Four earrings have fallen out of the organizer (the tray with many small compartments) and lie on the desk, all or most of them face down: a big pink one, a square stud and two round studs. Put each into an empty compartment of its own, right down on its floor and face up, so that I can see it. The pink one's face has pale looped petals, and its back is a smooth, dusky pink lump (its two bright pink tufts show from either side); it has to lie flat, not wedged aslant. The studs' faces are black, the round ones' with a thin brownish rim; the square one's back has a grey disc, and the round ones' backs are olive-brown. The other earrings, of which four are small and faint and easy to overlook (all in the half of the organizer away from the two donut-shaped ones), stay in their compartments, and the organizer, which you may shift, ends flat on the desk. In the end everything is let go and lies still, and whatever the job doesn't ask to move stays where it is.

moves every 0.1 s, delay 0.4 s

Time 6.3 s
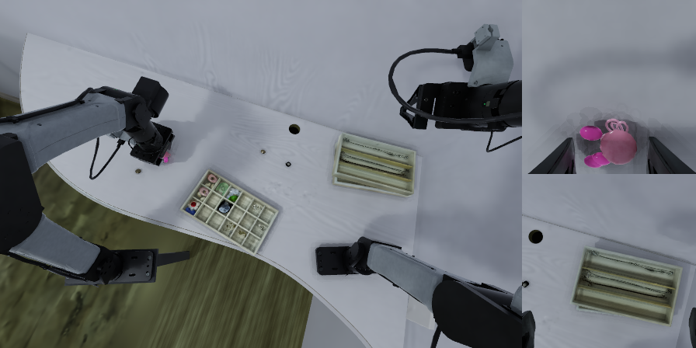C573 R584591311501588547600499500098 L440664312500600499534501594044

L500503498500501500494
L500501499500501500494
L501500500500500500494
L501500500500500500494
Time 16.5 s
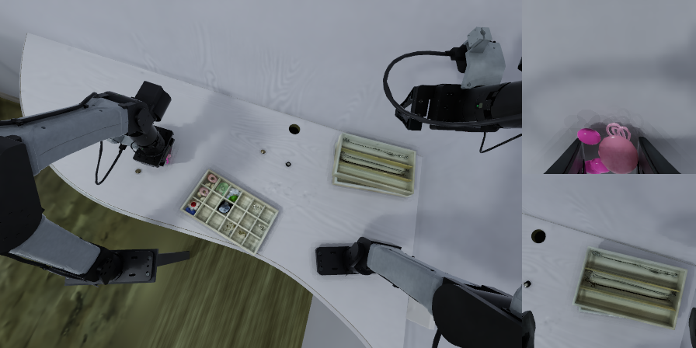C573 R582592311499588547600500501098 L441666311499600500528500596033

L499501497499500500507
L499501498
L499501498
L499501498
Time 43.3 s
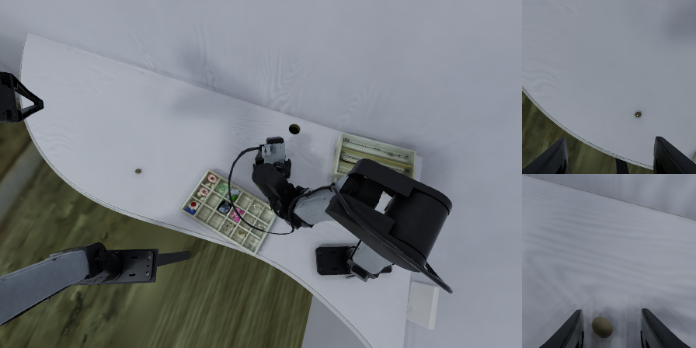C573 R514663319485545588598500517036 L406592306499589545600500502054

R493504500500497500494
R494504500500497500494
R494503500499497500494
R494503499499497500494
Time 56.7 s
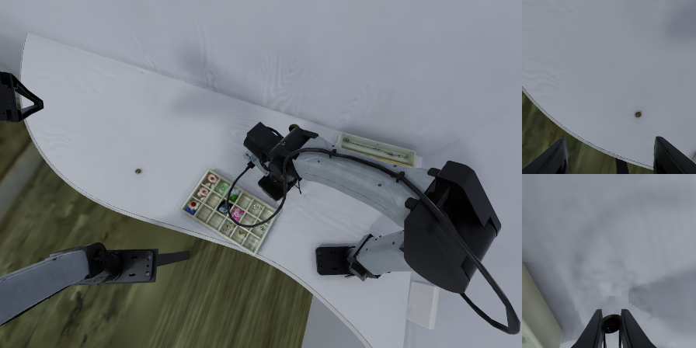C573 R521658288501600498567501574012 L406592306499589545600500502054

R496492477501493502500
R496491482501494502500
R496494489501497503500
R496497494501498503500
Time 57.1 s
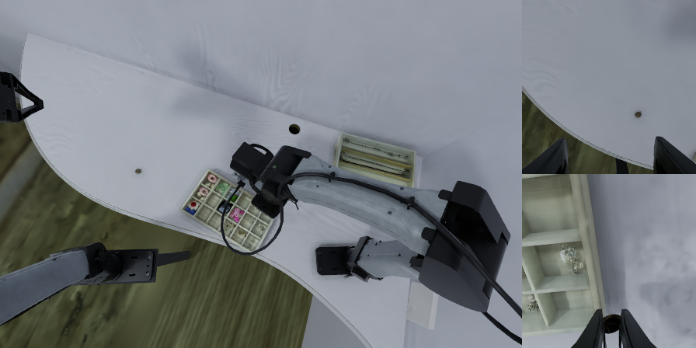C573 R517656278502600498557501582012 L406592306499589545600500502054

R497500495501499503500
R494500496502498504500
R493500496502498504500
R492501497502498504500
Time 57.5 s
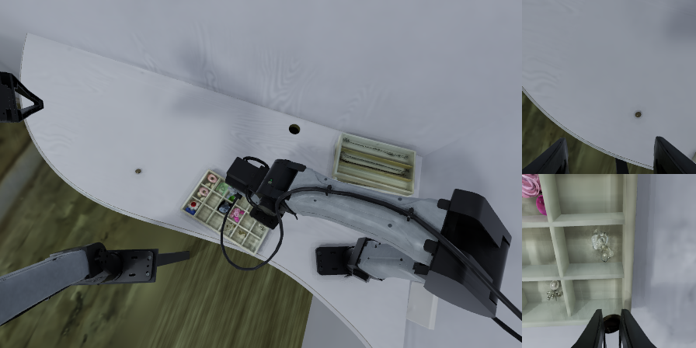C573 R517656273503600497552501585012 L406592306499589545600500502054

R492500497502499504500
R493499498502499503500
R494497499501499503500
R494496500501500503500
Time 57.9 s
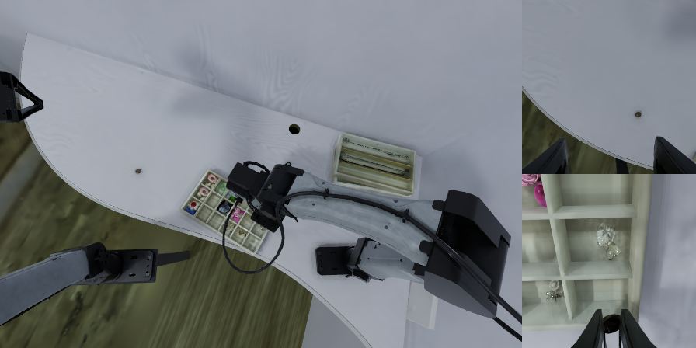C573 R517659271504600497551501586012 L406592306499589545600500502054

R495496500
R496496500
R496496500
R496496500
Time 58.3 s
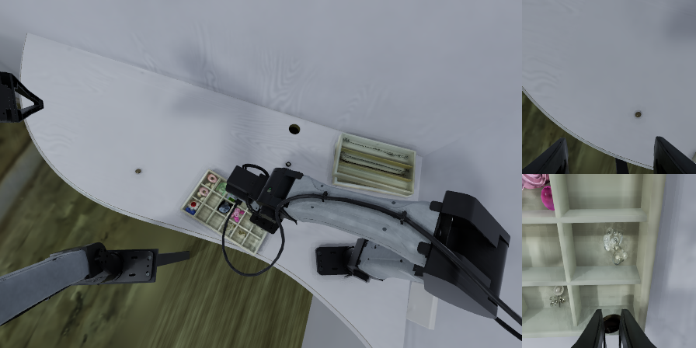C573 R516659271503600498551501586012 L406592306499589545600500502054

R497496500
R497496500
R497496500
R498496500
R498497501
R498498501
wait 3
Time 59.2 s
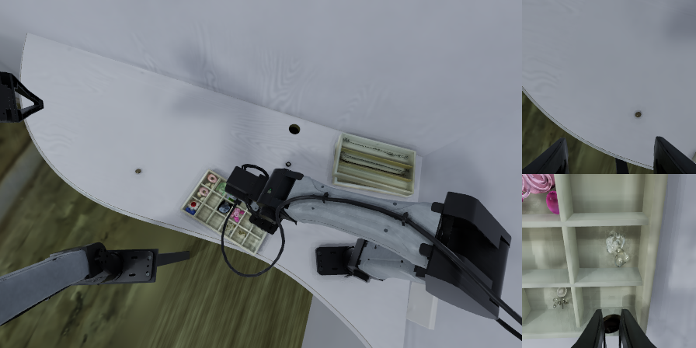C573 R516659271501600498551501586012 L406592306499589545600500502054

R499502499
R499505497
R500508497
R502510497
R504513498
R504513498
R504514498
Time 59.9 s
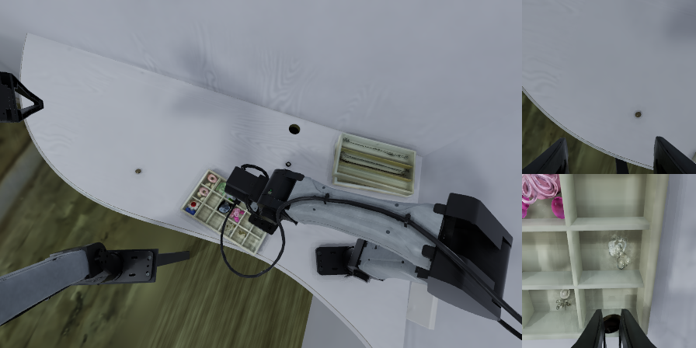C573 R515659271500600499550501586012 L406592306499589545600500502054

R504515498
R505516498499500497500
R505516498499499497500
R505513497499499497514
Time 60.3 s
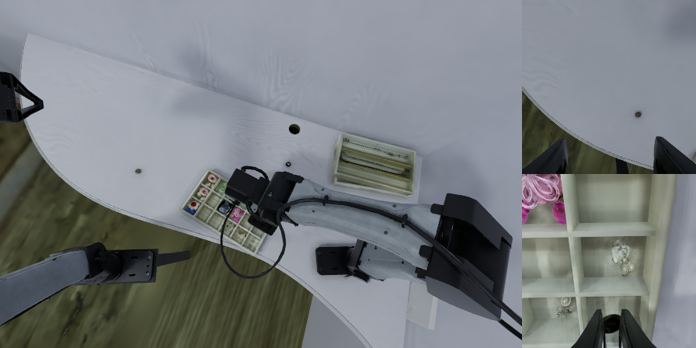C573 R514660271498600500551501586012 L406592306499589545600500502054

R505511497499499497507
R505510497498500496500
R506509497498500496500
R507509497498500496500
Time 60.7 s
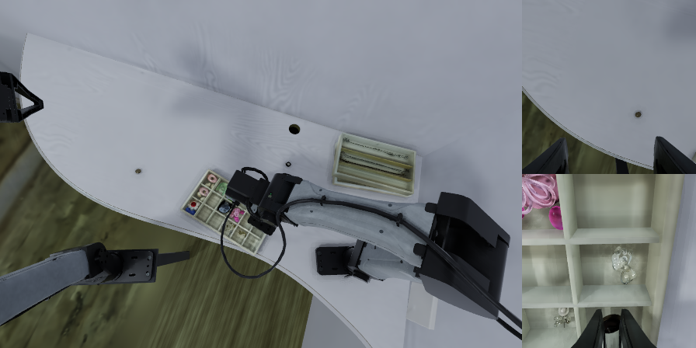C573 R514662271498600500551501586014 L406592306499589545600500502054

R506507498499500497500
R504504499
R502502499
hold
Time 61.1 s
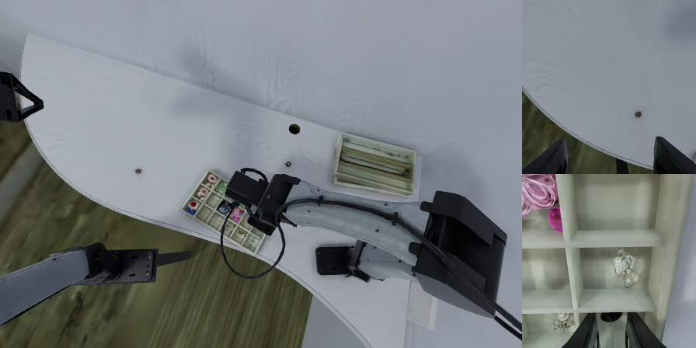C573 R514663270499600500550501586020 L406592306499589545600500502054

hold
hold
R501494500 L502507499500503499500
R501488500 L503514498499507498500
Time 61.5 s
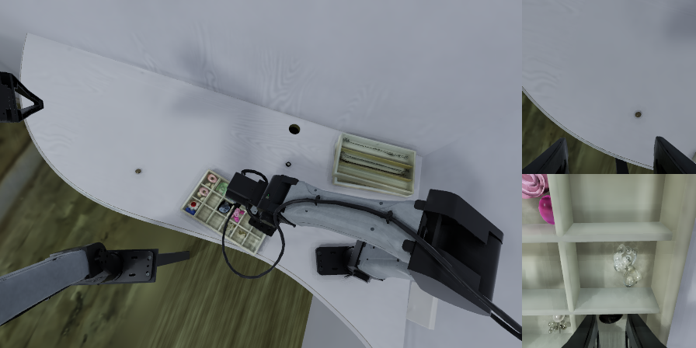C573 R515665270500600499550501586020 L406592306499589545600500502054

R501480500 L506527496499514495500
R500471500 L509536496499519493500
R499465500 L512542497502524492500
R499462501 L515541499505527491500
R501470500 L513527502506522493500
R504472500500503501500 L513525503509521493500
R507471501501506502500 L514528503511522492500
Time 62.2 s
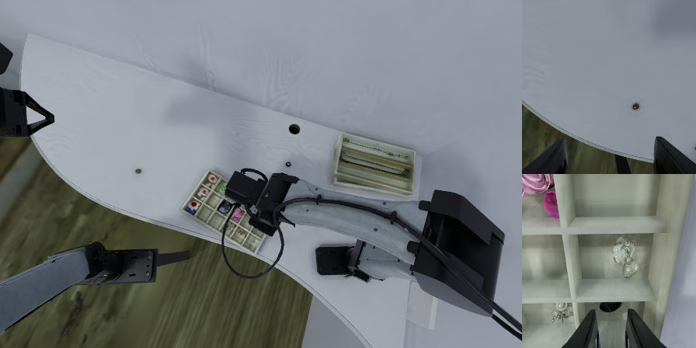C573 R515662270502600498550501586020 L406601304508591541600495492054

R505473502501506503500 L513527500509518492500
R508464506502510506500 L513526500510518492500
R512458510503514507500 L513525502513518493500
R513458511503515507500 L512525501511517493500
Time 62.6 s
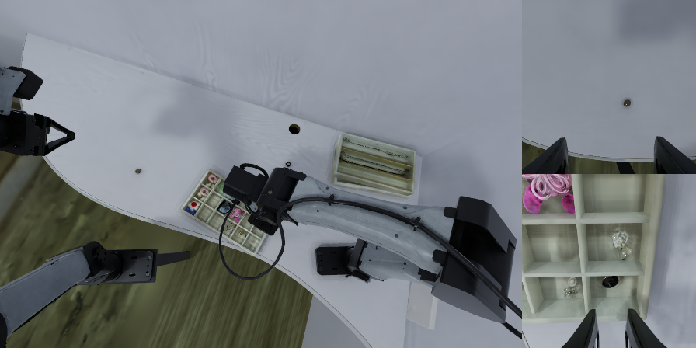C573 R515655270501600499551501586020 L409612302522589541596488473054

R516457512504515508500 L512523501511515493500
R521458513504516507500 L511520502513514493500
R523461513503516506500 L511521501511513493500
R525460515504516506500 L511522500511512493500
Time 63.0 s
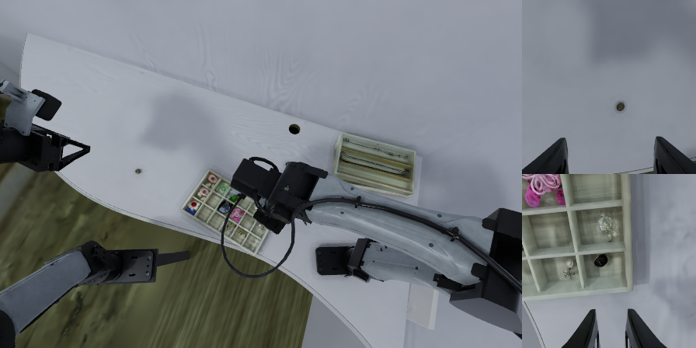C573 R518646271497600501559501581020 L411623301535584541590483459054

R527461516505515506500 L511521501512512493500
R530462517505515506500 L511523500512511492500
R531462518506515505500 L512523499512511492495
R532463518506514505500 L512522500513510493495
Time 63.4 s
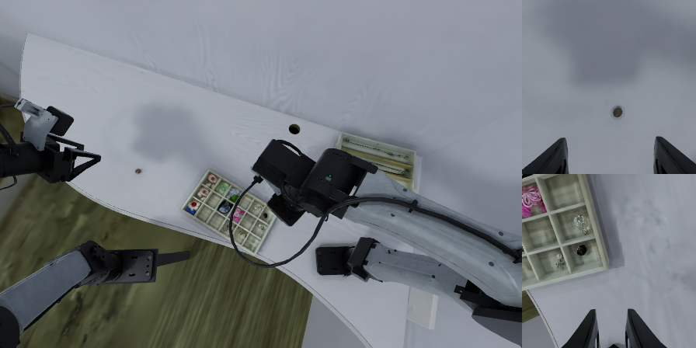C573 R523636275491599506571503571020 L412630300543579544584483448054

R533464518507513504500 L511521500513510493500
R524473512506508503500 L509513500510507494500
R524474512506507503500 L509513500511507494495
R527473515506508502500 L510515499512507494495
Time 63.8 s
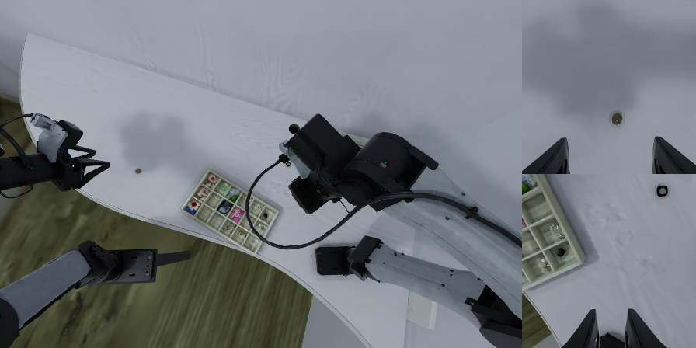C573 R532626281487598512582504557020 L414638299551572547578484440052

R533469520508510503500 L512521497512507493500
R523473513507506503500 L511515498509505493500
R523474511507505503500 L510513499511505494495
R525474513507506502500 L509514500513505494495
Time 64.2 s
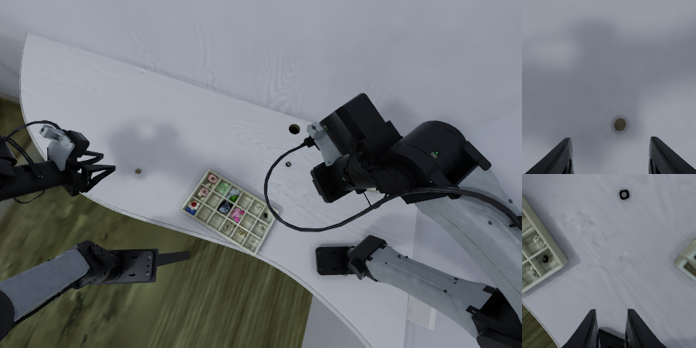C573 R541619285487598517589504546020 L414644299555566550574488434047

R532470519509509503500 L510520497513505493495
R522475513508505502500 L510514497510504494500
R521476513507504502500 L509511499512504495494
R523476514507505502500 L509511500514504495494
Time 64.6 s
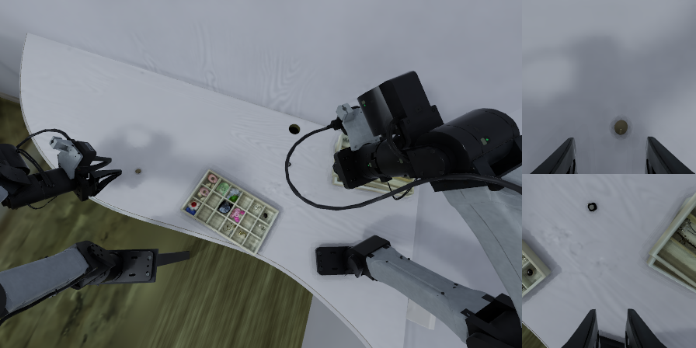C573 R550613291488596524593503536020 L416650299559560553571492430043

R531472520508509502500 L510518497513504494500
R521478514507505502500 L510513496510503494500
R520479514507504501500 L507503499509502496500
R523478516507505501500 L506496501507502497500
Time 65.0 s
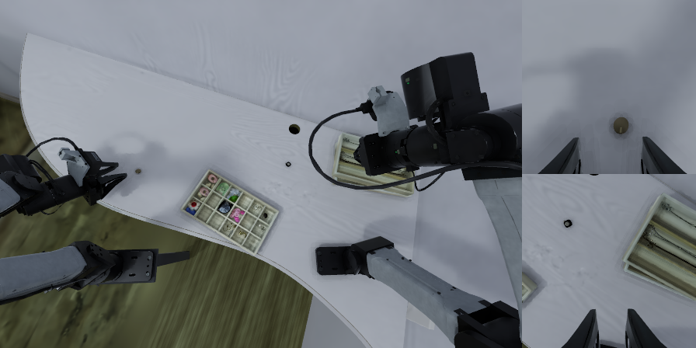C573 R559607296490595530597502525020 L417656298563554556568497427037

R528474520508507501500 L507495499504501495500
R521478516507505501500 L508497496502501494500
R516481512507503500500 L509497495501501494500
R513483510506502500500 L508498495500501494500
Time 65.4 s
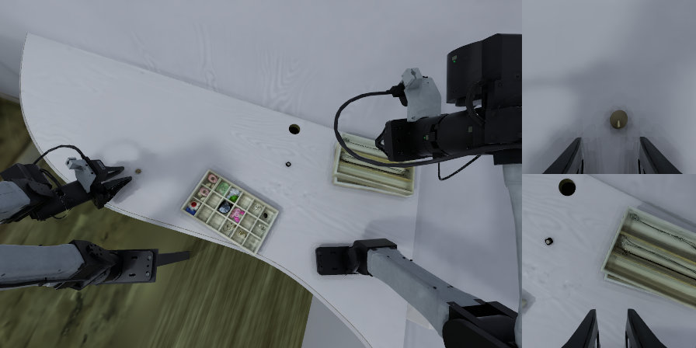C573 R568602301494593536599501515020 L417661298564549559567501426035

R515482511506503500500 L506499496499500496500
R513483511506503500500 L504500497498500497500
R510485509506502500500 L503500498
R508486507506501501500
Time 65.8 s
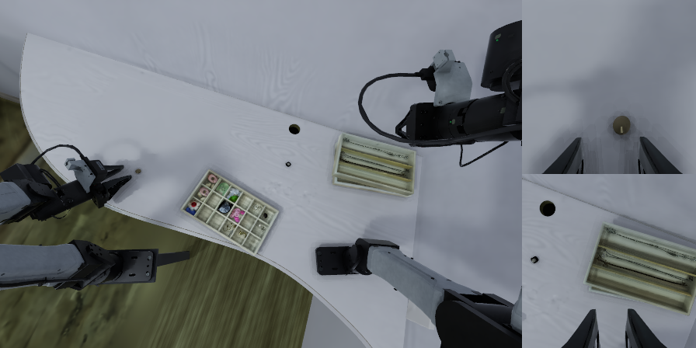C573 R576598305497592540600500507020 L418660298566546560566503425035

R508486507506501501500
R507486508506501500500
R506486508506501500500
R506486508506501500500
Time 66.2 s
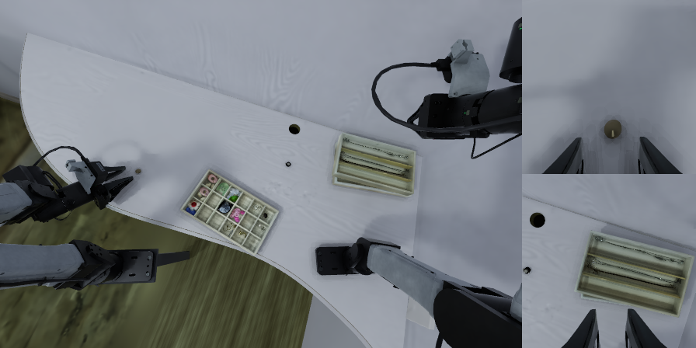C573 R581596308500591541600499502020 L419660297567544560566501425035

R506486506506500500500
R503488505505500500500
R501489504505499500500
R500489504505499500500
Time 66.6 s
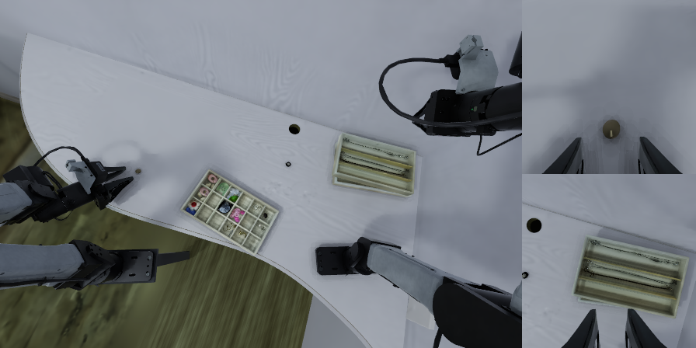C573 R583595309501591542600500499020 L419660297567544559566500425035

R500489504505499500500
R500489504505499500500
R500491503504499500500
R501494502
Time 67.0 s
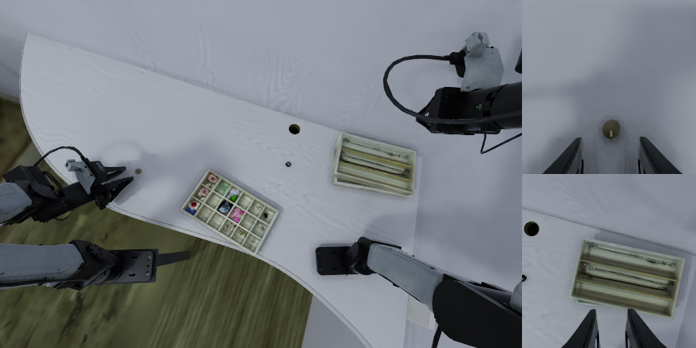C573 R584594309501590543600499498020 L419660297567544559566500425035

R501497502
R500498502
R500498501
hold
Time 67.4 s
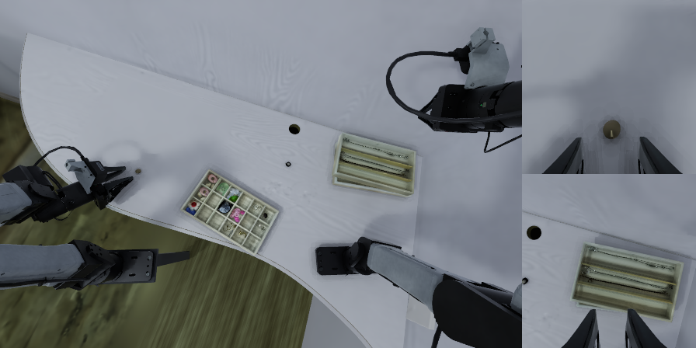C573 R584592310501589545600500499020 L419660297567544560566500425035

hold
hold
L503502503
L507503505499500500500
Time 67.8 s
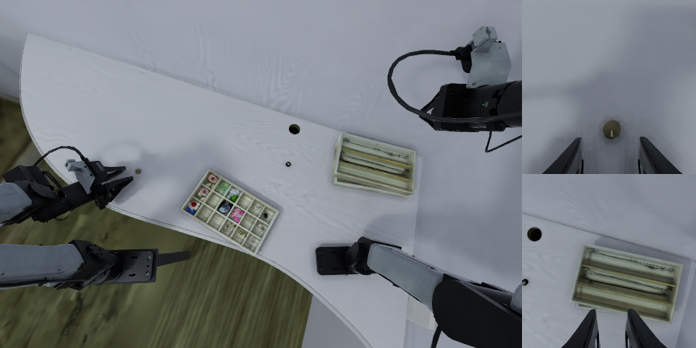C573 R584592310501589546600500499020 L419660297567544560566500425035

L510505508
L509505510
L504504510
L501504510502498502500
L500505510504498503500
L500505507503499503500
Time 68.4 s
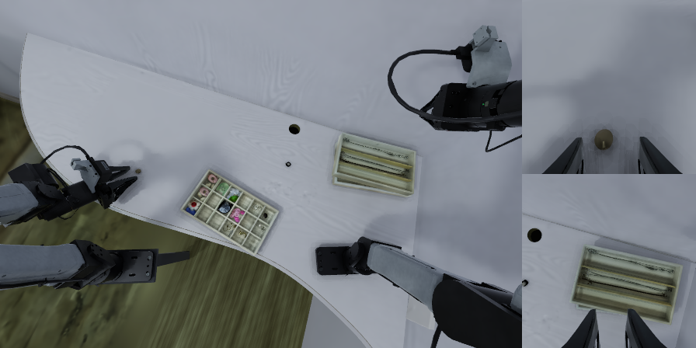C573 R584591310501589546600499499020 L422661298568544558565498424035

L499507507
L498509506
L499510504500499500500
L500510502
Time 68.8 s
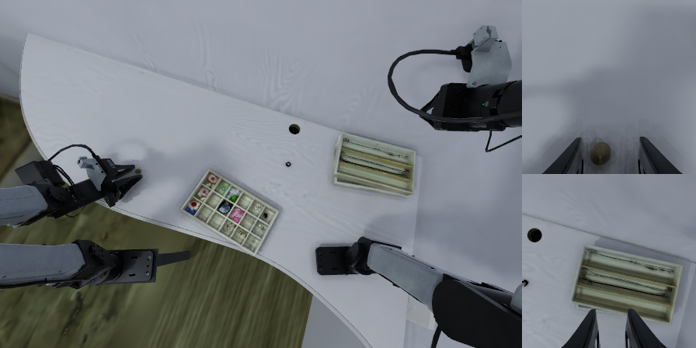C573 R584591310501589546600499499020 L424662299568544559566498425035

L499509502
L500507502500500501495
L500504502501500501495
L500504501500500501494
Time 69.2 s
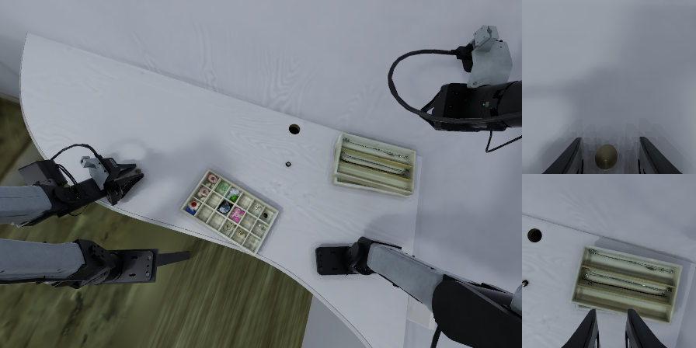C573 R584591310501589546600499499020 L424663301567544559567499425035

L500504500499500501494
L500504500499500501494
L500504500499500500494
L501504499499500500494
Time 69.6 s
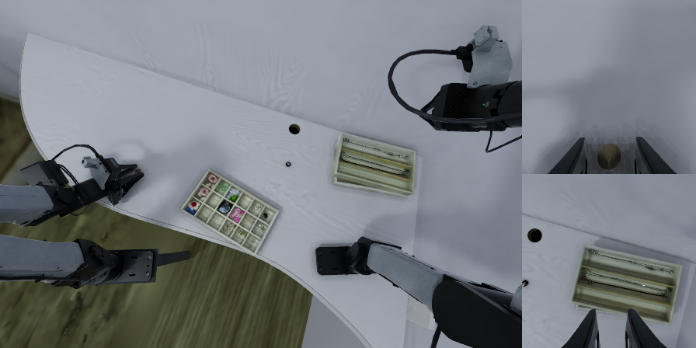C573 R584591310501589546600499499019 L424664301567544560567500426030

L501504499498500500494
L500503498498500501494
L500503498498500500494
L500503498498499500494
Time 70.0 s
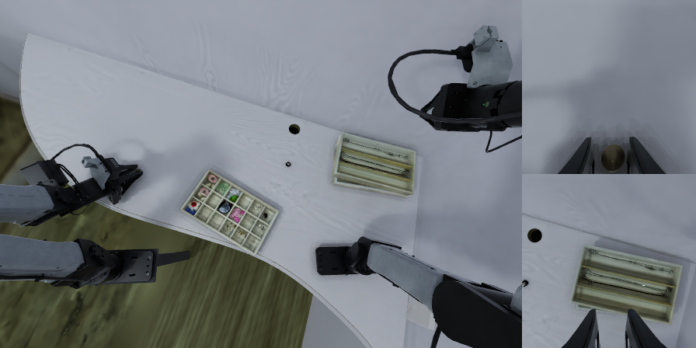C573 R584591310501589546600499499019 L424664302567543561567501425022

L500503498498499500495
L500503498498500500495
L500503498498500500495
L500503498498500500495
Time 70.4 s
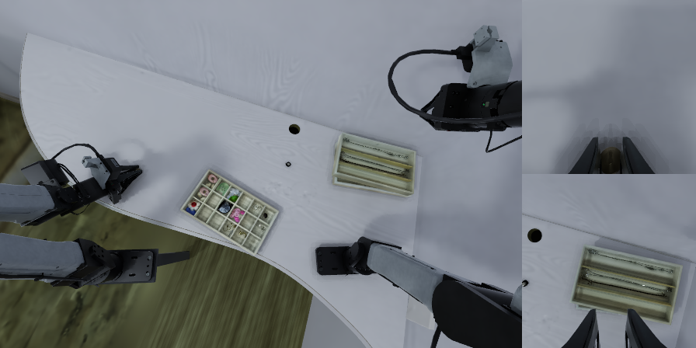C573 R584591310501589546600499499019 L424664302567543560566502425014

L500503498498500500507
L500503498
L500503498
L500503498
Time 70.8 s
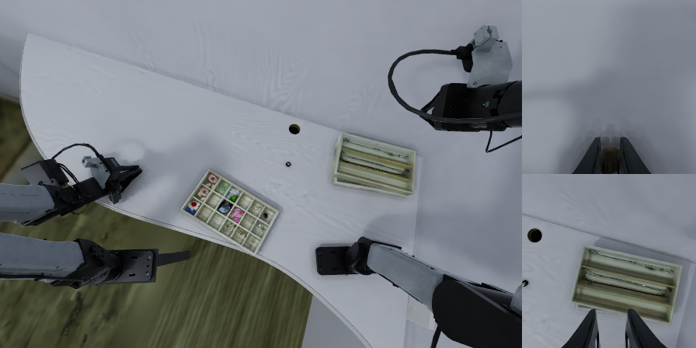C573 R584591310501589546600499499019 L424664302567543561566502425012

L500503498
L500503498
L500503498
L500503498
L500503498
L500503498498499500515
L500503498498499500515
L500503498498500501510
L498502500
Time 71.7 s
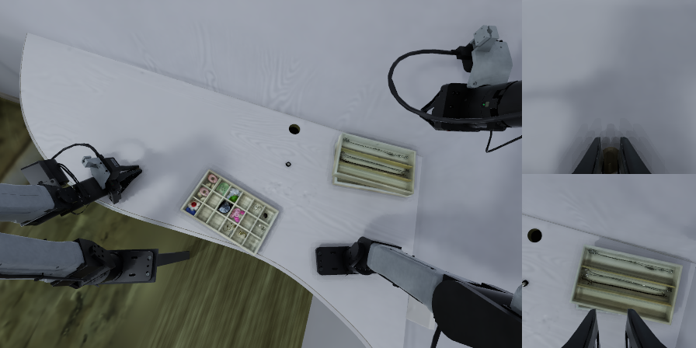C573 R584591310501589546600499499019 L424664302567543561566502425012

L498502500
L498502500
L498502500
L498502500
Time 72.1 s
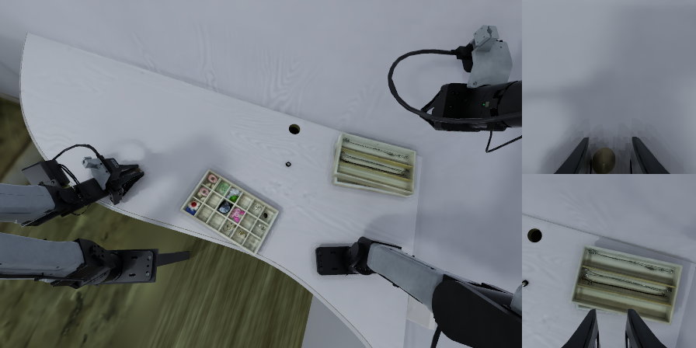C573 R584591310501589546600499499019 L425664301568542560566500425026

L498502500
L498502500
L498502500
L498502500
L498502500
L498502500
L498502500499499501495
L498502500499499501495
L498502500499499501494
L499502499499499501494
L500502499499499501494
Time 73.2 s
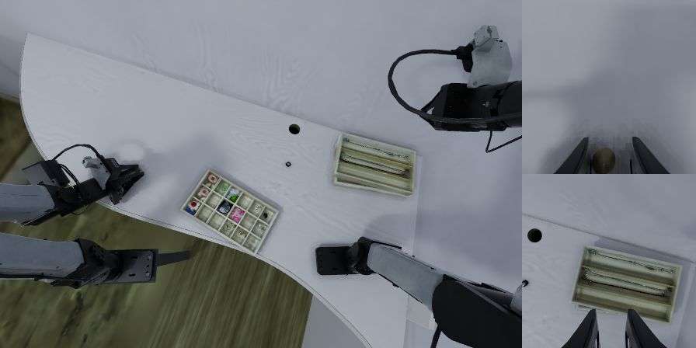C573 R584591310501589546600499499019 L425664301568542560566500425025

L500502498499500500494
L501502498499500500494
L501502498499500500495
L501502497498500499495
